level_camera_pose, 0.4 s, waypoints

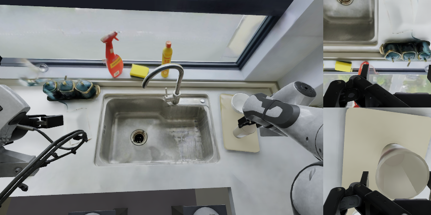R 484 746 285, 0 100 0, -100 0 -3, 89. L -312 469 188, -1 88 48, -100 0 -3, 89. Camera 867, 6 89 45, 100 -7 0
R621687321500600500400500497089 L422617297499588548400500497089

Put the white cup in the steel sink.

R620689321500600500400500496089
